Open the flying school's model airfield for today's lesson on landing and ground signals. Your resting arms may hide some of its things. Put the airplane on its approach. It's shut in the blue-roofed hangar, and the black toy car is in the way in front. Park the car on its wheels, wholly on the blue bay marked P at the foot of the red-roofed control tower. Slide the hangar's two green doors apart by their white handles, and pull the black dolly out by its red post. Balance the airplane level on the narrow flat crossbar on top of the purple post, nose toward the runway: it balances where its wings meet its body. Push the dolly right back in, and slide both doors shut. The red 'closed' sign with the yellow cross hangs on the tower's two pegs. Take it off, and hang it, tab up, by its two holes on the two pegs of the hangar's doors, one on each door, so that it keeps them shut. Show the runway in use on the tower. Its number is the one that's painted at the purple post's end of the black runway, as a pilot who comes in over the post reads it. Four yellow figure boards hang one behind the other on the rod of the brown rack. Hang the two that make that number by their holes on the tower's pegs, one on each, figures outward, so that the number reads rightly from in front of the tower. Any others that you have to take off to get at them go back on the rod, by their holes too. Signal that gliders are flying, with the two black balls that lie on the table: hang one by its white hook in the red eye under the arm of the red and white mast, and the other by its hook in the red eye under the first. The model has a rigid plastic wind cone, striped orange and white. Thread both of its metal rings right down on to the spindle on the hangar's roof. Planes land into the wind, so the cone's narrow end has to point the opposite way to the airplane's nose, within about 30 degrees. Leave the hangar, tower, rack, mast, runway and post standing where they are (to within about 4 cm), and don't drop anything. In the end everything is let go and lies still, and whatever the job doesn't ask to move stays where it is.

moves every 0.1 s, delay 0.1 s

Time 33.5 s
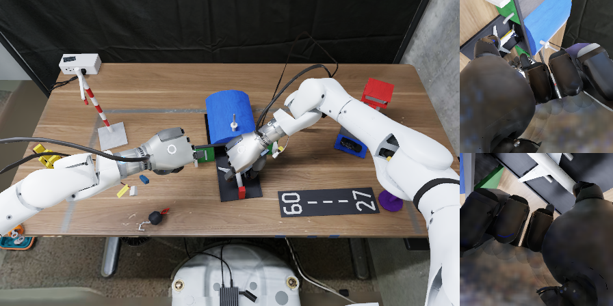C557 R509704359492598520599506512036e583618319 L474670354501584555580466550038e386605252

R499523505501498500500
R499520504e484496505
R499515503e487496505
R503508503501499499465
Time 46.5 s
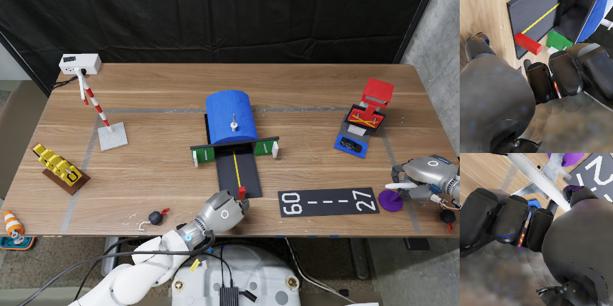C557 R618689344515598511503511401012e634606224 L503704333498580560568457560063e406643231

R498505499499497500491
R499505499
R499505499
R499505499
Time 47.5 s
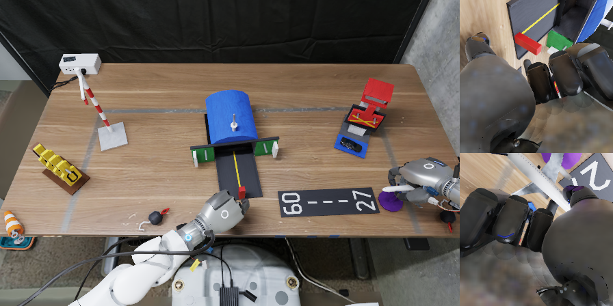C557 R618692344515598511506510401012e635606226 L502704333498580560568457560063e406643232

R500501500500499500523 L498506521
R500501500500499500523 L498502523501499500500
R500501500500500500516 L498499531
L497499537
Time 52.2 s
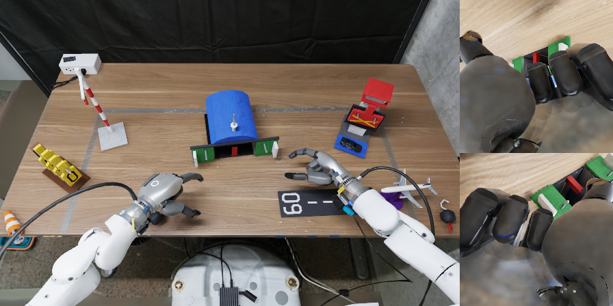C557 R546696362422563506472474407069e622638243 L476698340549586512500487599084e403637223

R490500506500501504500 L486505527491492489500
R497498504 L490504519494494493500
R500498502 L497502508497498497500
L499501503
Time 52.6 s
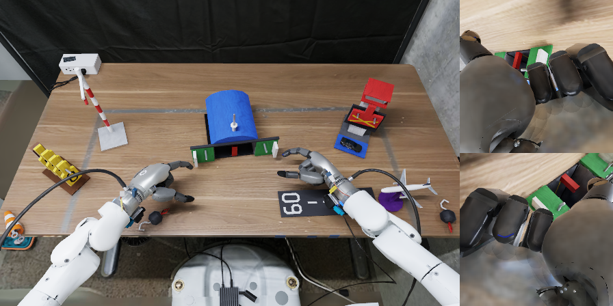C557 R542696364419558507472472408070e619642244 L470700350560579508488499599086e406642228

L501500500
hold
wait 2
R499504508 L499505507
R498509515 L498509514
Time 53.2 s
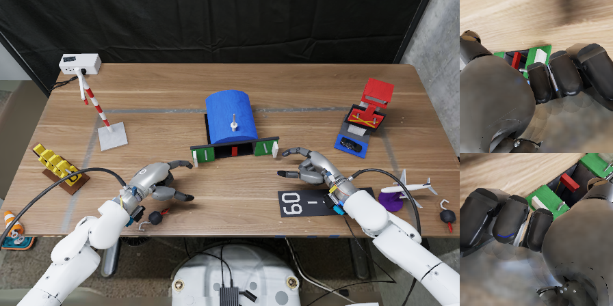C557 R542697364419558507472472408070e618642244 L470700350560579507488500599086e406642230

R497512520 L498511521
R496512522 L499511523
R492508515 L505507517
R489503506 L510502510
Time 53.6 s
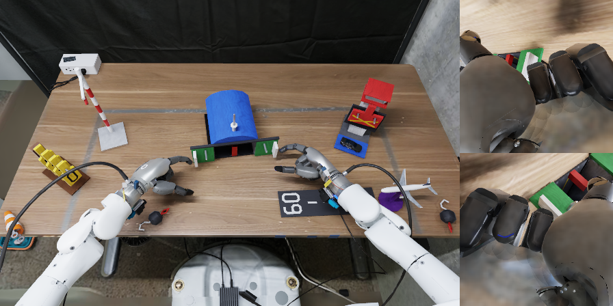C557 R541701372419558507472473408070e614647249 L470705358560580507488500599086e408646236

R481501500 L520500505
R474501497 L526500504
R468499495 L532498502
R467499495 L532498502
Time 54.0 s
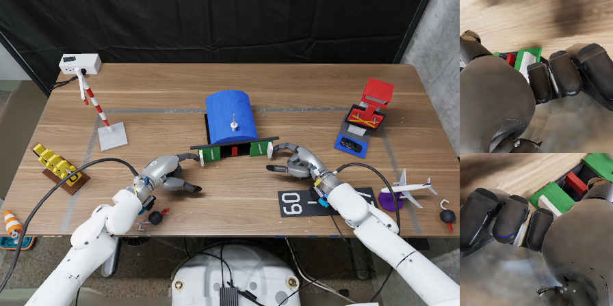C557 R534702371419559508471473408070e611649251 L476706360560580507488500599086e411649238

R472499496 L528498502
R477498497 L524498502
R485499498 L517498501
R488499498 L512498501
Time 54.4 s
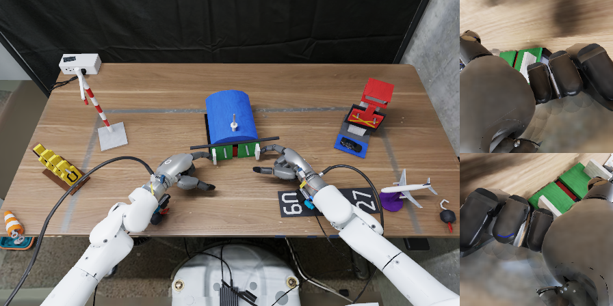C557 R525702370419558507472473408070e608651251 L486705361560580507488500599087e415652240

R493499499 L507498500
R496499499 L504498500
R498499499 L504498499
R498499499 L503499499
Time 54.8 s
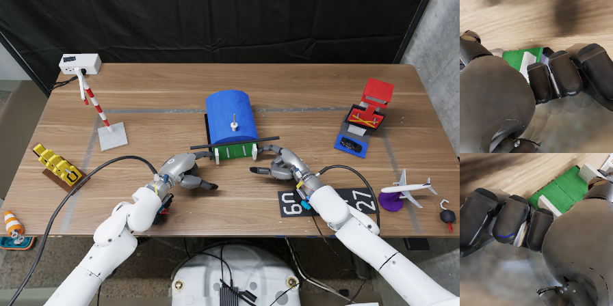C557 R523702370419558508472473408070e607652251 L487705361560580507488500599087e415652240

R498499499 L503499499
R498499499 L503498499
R498499499 L503498499
R498499499 L503499499
R503498498 L501497497
R507496497 L499495494
R509489486 L498488483
R510485477500499499500 L497485474500500501500
R517482474503495492500 L484489474501502506500
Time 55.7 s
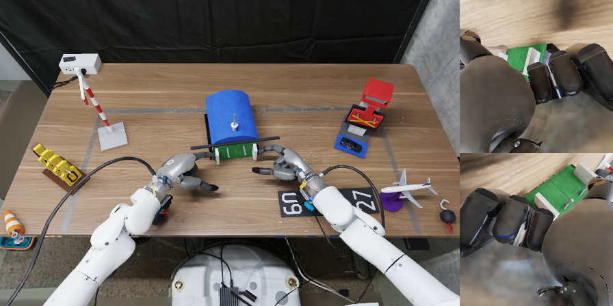C557 R525698367419558507473473408070e611649249 L487701358560579508489499599087e413650237

R526480477507492486500 L473494478503504511500
R535475482511489480495 L453495483505507518500
R539474483513486476495 L443495481507509522500
R541472484514485473495 L433495482508510525494
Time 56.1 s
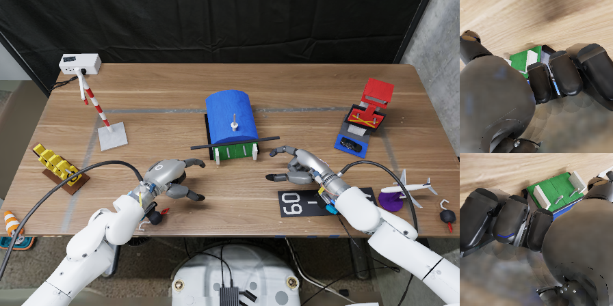C557 R535689358432573505481489402069e623635245 L476698349546588508497493600087e404640230

R541473484513486473500 L433496480507511525494
R539474486513485474500e518451488 L432496480508511526495
R538477486513485475500e507472478 L433496480508511526500
R542479493513487475495 L433499478507511526500
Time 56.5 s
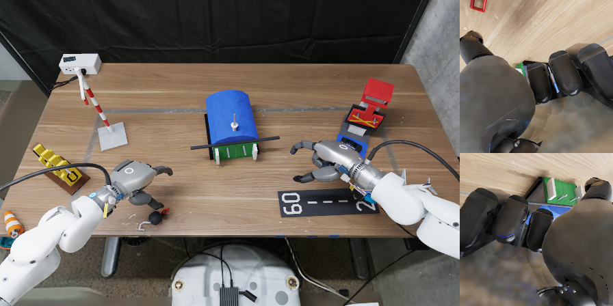C557 R550678353461591511504514401065e634614244 L450695342514598514517484597081e393622225

R544480499513487475495 L432500479507511526500
R543482507514486475495 L431501479507510525494
R543484513514486475500e501496500 L432501479507510525494
R542488521514487475500e502497510 L432504479507510525494
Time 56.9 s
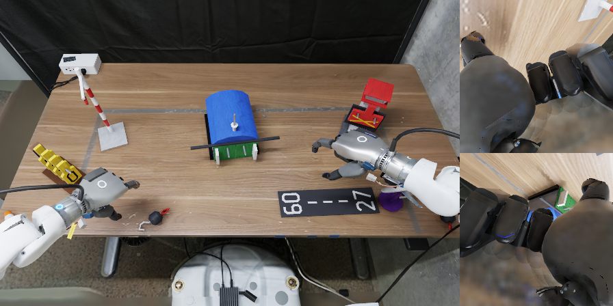C557 R565671353491596525532527409057e636608240 L424695334480595525539484591075e391611217

R541488529515487476500 L433505479508510524500
R540492536514486475494 L433507479508510524500
R540496541514486475494 L433509478507510524500
R540499546514486475495e501482537 L434510479507509524494
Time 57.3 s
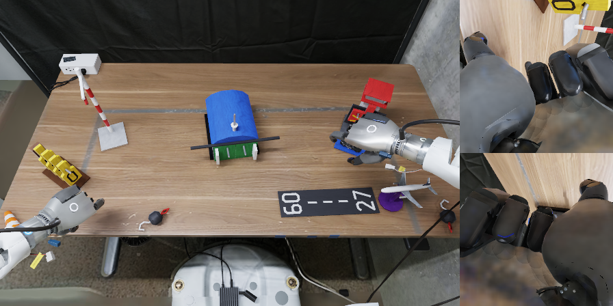C557 R581669364516587546560528425051e636604247 L398697326454579541558492581070e393607208

R539503546513486475500e499487537 L434511479507509524494
R539501548514486475500 L437512478507510524495
R539498550515486475500 L438514477507510523500
R535496547513488478495e496521526 L447513480505508519500
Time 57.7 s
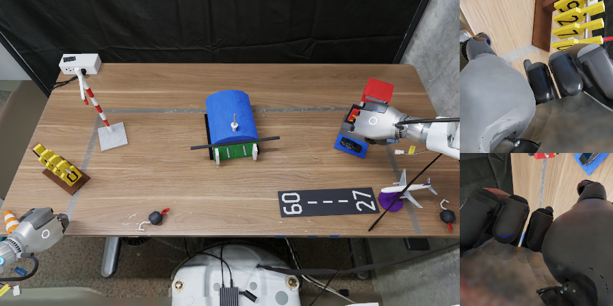C557 R597672383533566568583515446047e636601262 L369701317436550558571509570060e395605203

R532495545513488480495e494530524 L455511483504506516500
R519492535509492488500 L470505491504504511500
R511492522506496493500 L480504493503503507500
R506495511503499497500 L491502498501502504500
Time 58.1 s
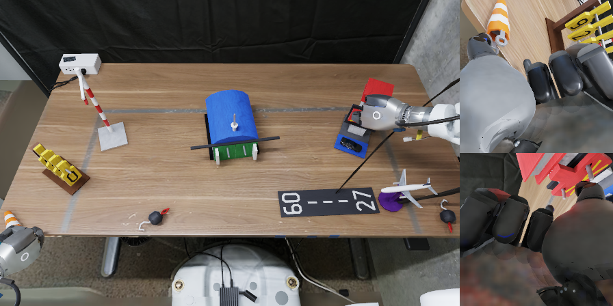C557 R605672395535549579591503458041e634608268 L357704312433537564573518566060e396608203

R503498504e498508501 L496501499
R501498501e498507500
hold
R502500500
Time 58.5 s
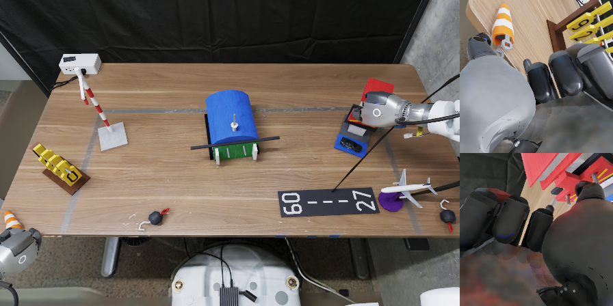C557 R606671397535547581591502459041e633610269 L355704312433535565573519566060e396608203

hold
hold
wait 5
R502503505501499499500
R505506510501498499500
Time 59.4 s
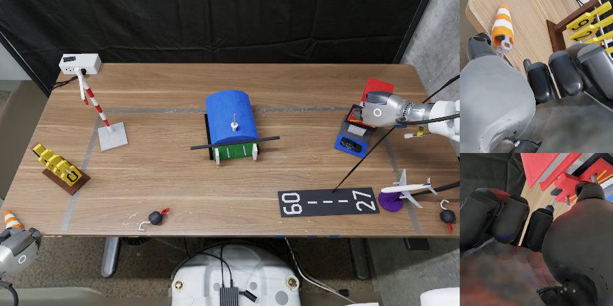C557 R606671397536547581591502459041e633610269 L355704312433535565573519565060e396608203

R506509516502497499500
R508508521503497499500e490519516
R506506518503498500500e490517514
R503503514502499500500
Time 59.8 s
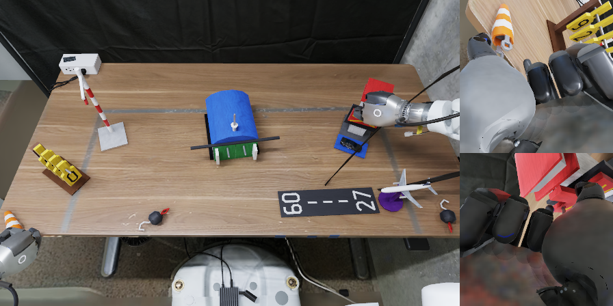C557 R609676402533545583593501463041e630615273 L355704312433535565573519565060e396608203

R502500508502499500460
R500498504501500500460
R500499501500500500485
R500499501500500500485
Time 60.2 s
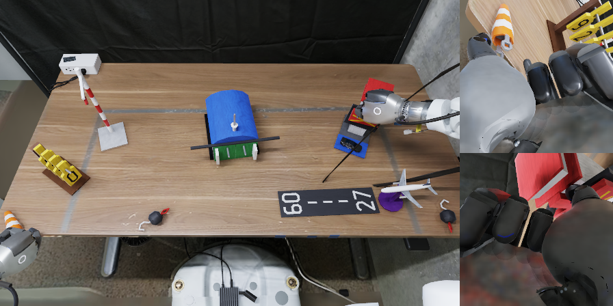C557 R610676405532543584593502463019e629617275 L355704312433535565573519565060e396608203

R500499501500500500485
hold
hold
hold
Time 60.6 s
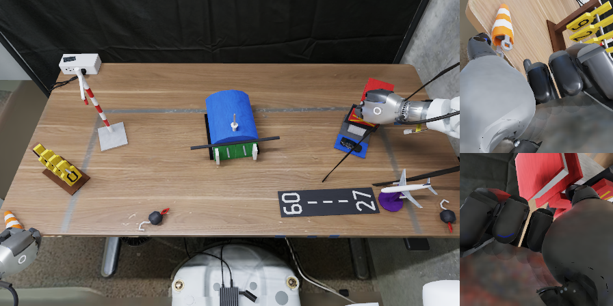C557 R610676405532543584593502463019e629617276 L355704312433535565573519565060e396608203

hold
R499500498499503502490
R499500495497506505490
R497500494494505506490
R497501494491502506490
R498497496492500505490
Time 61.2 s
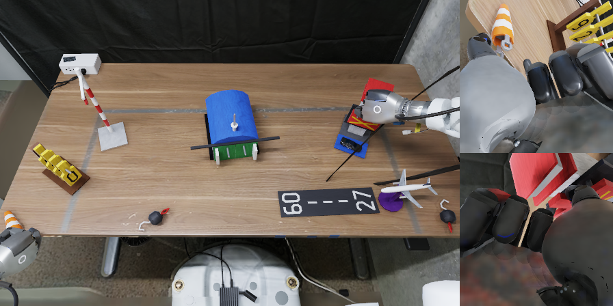C557 R609677403534551579591504458019e629617276 L355704312433535565573519565060e396608203

R497497495493500504490
R494496491496500502490
R492495486
R492497483
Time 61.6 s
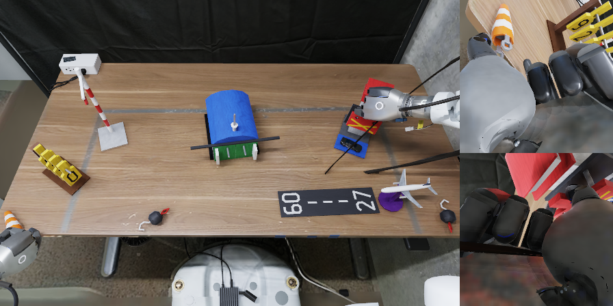C557 R608675400532558574590505457019e629616278 L355704312433535565573519565060e396608203

R492499482e503504483
R495501488e501506490
R497501495
R499501498
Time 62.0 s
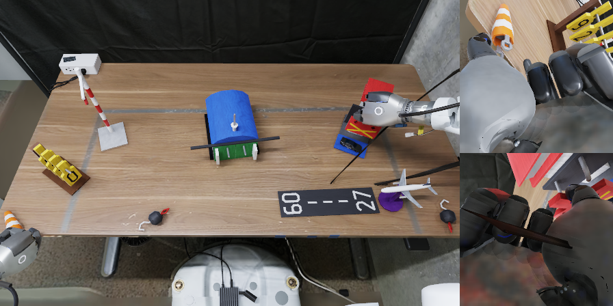C557 R606675395532558574590505457019e630616273 L355704312433535565573519565060e396608203

hold
hold
R491502497500499500490
R483502495500497500490
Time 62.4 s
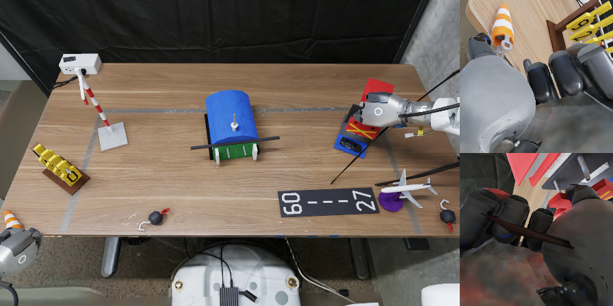C557 R605675395532558575590505457019e630617273 L355704312433535565573519565060e396608203

R465505490500494500490
R453507486500492500490
R441509482499490501490
R439509481499489500490
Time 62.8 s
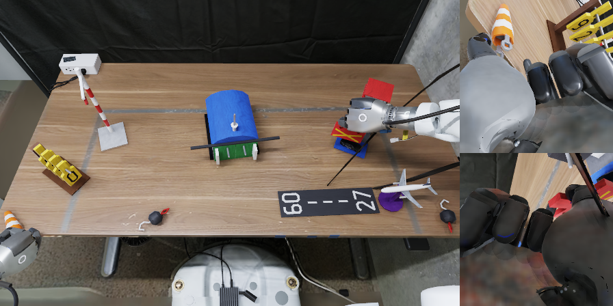C557 R591676391526558577593505465019e629619272 L355704312433535565573519565060e396608203

R436509481500489500490
R436509481500489500490
R436510481499489501490
R437508482500489501490
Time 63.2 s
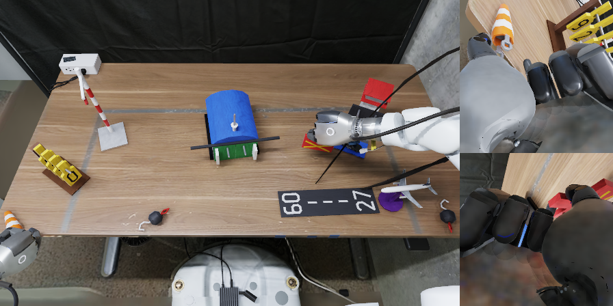C557 R567680383515559580598504479019e627624273 L355704312433535565573519565060e396608203

R437506483500489500490
R436507482500489500490
R436506482500489500490
R436506482500489501490
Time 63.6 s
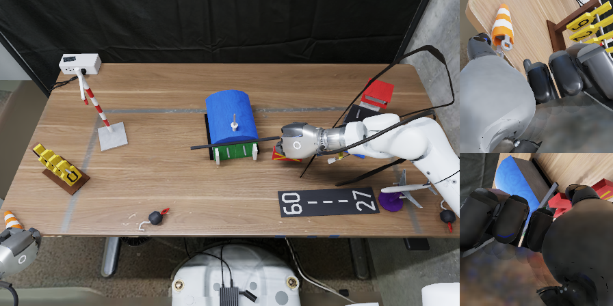C557 R543683375503559581600504493019e621630277 L355704312433535565573519565060e396608203

R437506483500489501490
R438506483500489500490
R447505485500490500490
R455503488501492500490
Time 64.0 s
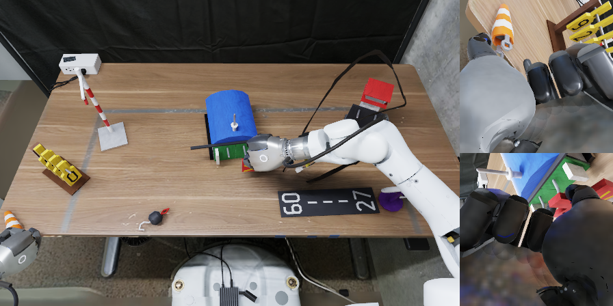C557 R520686368492559580600504507019e612637284 L355704312433535565573519565060e396608203

R471503498501495500490
R479503506500497501490
R491503514
R495501516
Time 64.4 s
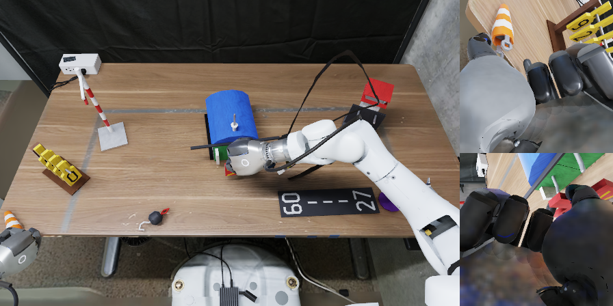C557 R509688367486559580599505513019e606639288 L355704312433535565573519565060e396608203

R499500511
R499499505
hold
hold
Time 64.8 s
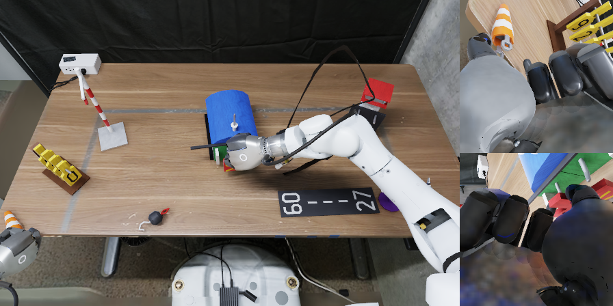C557 R508688371486558580599505513019e605638291 L355704312433535565573519565060e396608203

hold
R500500503
R500501506499499500490
R500501505
R500500505
R500501504
